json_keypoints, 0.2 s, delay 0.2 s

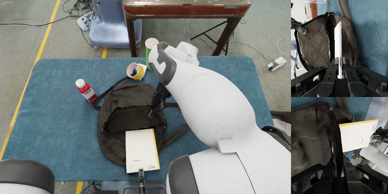R 447 -51 149, -59 45 -67, -78 -11 61, 10. L 189 2 95, 89 6 -44, -44 -2 -90, 6. Camera 222 -31 861, 39 1 -92, -2 -100 -2
{"right": {"points": [517.5, -104.4, 230.3, 458.8, -49.1, 140.1, 435.0, -52.4, 158.7]}, "left": {"points": [81.6, -5.0, 148.5, 183.1, 1.8, 83.4, 194.7, 2.4, 107.0]}}

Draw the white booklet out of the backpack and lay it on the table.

{"right": {"points": [517.6, -104.5, 230.3, 455.0, -49.8, 143.2, 438.9, -52.0, 155.7]}, "left": {"points": [78.5, 8.9, 154.7, 185.2, 17.4, 99.5, 192.8, 18.0, 118.1]}}
